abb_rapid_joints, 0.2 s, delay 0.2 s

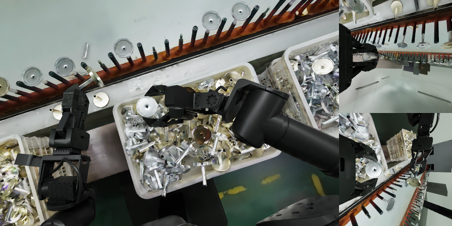R joints 12 -55 20 -135 -26 32 26, 315 -68 189, 31 76 -58, 93 -38 0, 64. L joints 34 13 -19 -139 95 -8 20, 401 78 292, 93 -30 -21, 24 8 97, 13. Camera 200 -118 827, 11 -3 -99, -31 -95 -1
T_ROB_R: MoveAbsJ [12.1,-55.2,19.8,-135.0,-25.9,31.6,25.9], vmax, fine, tool0;
T_ROB_R: g_MoveTo 64.2;
T_ROB_L: MoveAbsJ [33.7,13.2,-19.5,-139.0,94.6,-8.0,19.9], vmax, fine, tool0;
T_ROB_L: g_MoveTo 12.7;

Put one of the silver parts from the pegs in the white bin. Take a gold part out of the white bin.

T_ROB_R: MoveAbsJ [12.7,-55.3,20.3,-133.5,-25.0,29.7,26.2], vmax, fine, tool0;
T_ROB_R: g_MoveTo 50.1;
T_ROB_L: MoveAbsJ [33.7,13.3,-19.5,-139.0,94.6,-8.1,19.9], vmax, fine, tool0;
T_ROB_L: g_MoveTo 0.0;
